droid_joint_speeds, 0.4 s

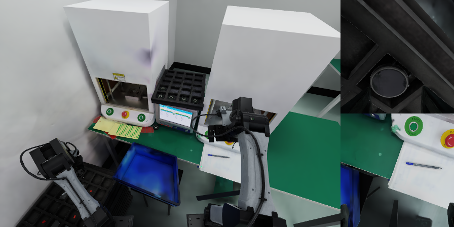R joints -12 77 98 -85 -7 -10, 274 -267 310, 45 3 -89, 1 -100 -3, 98. L joints 44 140 92 -41 0 19, 312 531 -92, 1 0 -100, 43 -90 0, 49. Camera -93 -21 829, 70 -4 -71, -3 -100 3

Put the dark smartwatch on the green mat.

[0.00, 0.00, 0.00, 0.00, 0.00, 0.00, 0.00, 0.00, 0.00, 0.00, 0.00, 0.00, 0.00, 0.50]
